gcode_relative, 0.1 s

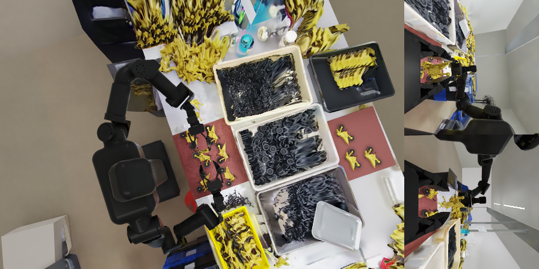R 360 -53 159, 3 99 11, 100 -3 0, 61. L 365 9 200, -2 -100 -7, -100 2 -8, 46. Camera 343 -13 1511, 3 8 -100, 94 -34 0

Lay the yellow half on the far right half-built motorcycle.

T2 G91 G1 X0.4 Y-3.9 Z1.0 A-0.5 B1.1 C0.2 S32.9
